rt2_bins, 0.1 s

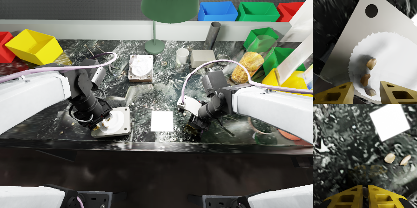R 286 -128 19, 10 33 -94, 92 -40 -4, 5. L 255 203 65, -2 0 -100, 67 -74 -1, 26. Camera 56 -1 559, 49 2 -87, 3 -100 -1

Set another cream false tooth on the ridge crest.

0 129 138 136 128 126 119 252 129 132 131 128 128 123 184
